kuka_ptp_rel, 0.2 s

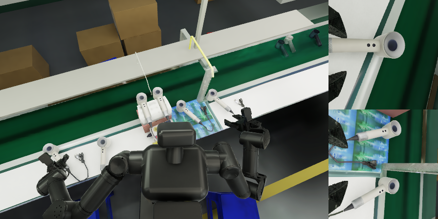R joints 22 -26 -39 -138 2 65 65, 364 -408 263, 65 30 -69, 42 -91 0, 63. L joints 62 39 54 -88 73 28 0, 121 781 124, 48 45 -75, 69 -72 1, 63. Camera -155 32 1355, 48 1 -88, -1 -100 -1

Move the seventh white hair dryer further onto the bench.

R: GRIP(64.1)
L: PTP_REL {A1 4.38, A2 -5.25, A3 -1.68, A4 -9.24, A5 -4.73, A6 -4.13, A7 -2.52}
L: GRIP(64.5)
